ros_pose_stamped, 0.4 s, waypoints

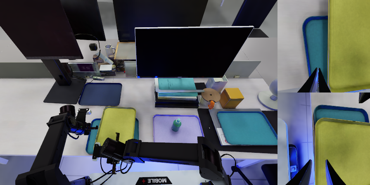R 163 204 99, 28 49 -82, 96 -11 27, 24. L 279 333 103, 28 -18 -94, -10 -98 15, 0. Camera -46 55 826, 62 0 -78, -3 -100 -2
right_pose: {position: {x: 0.1625, y: 0.2043, z: 0.0990}, orientation: {x: -0.686, y: -0.663, z: -0.287, w: 0.083}}
right_gripper: {position: 0.0240}
left_pose: {position: {x: 0.2787, y: 0.3331, z: 0.1029}, orientation: {x: 0.985, y: -0.037, z: 0.146, w: 0.084}}
left_gripper: {position: 0.0000}

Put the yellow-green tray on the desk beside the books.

right_pose: {position: {x: 0.1645, y: 0.2023, z: 0.0530}, orientation: {x: -0.688, y: -0.664, z: -0.283, w: 0.079}}
right_gripper: {position: 0.0243}
left_pose: {position: {x: 0.2780, y: 0.3337, z: 0.1030}, orientation: {x: 0.985, y: -0.039, z: 0.146, w: 0.084}}
